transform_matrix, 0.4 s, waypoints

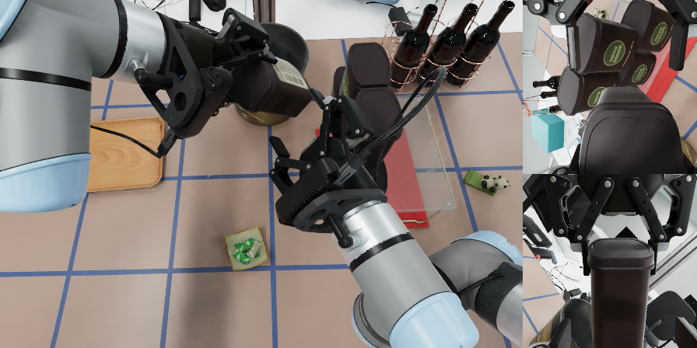R 458 -33 409, 91 39 -12, 36 -61 71, 88. L 509 17 427, 35 -62 -70, -35 61 -71, 71. Camera 183 1 804, 42 3 -91, -1 -100 -4
right matrix: -0.197 0.355 0.914 0.458 0.689 -0.613 0.387 -0.033 0.697 0.706 -0.124 0.409; gripper: 0.088
left matrix: -0.867 -0.350 0.354 0.509 -0.498 0.607 -0.620 0.017 0.002 -0.714 -0.700 0.427; gripper: 0.071

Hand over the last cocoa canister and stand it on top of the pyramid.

right matrix: -0.197 0.355 0.914 0.458 0.689 -0.613 0.387 -0.032 0.697 0.706 -0.124 0.409
left matrix: -0.865 -0.353 0.357 0.480 -0.502 0.601 -0.622 0.005 0.004 -0.717 -0.697 0.431; gripper: 0.031
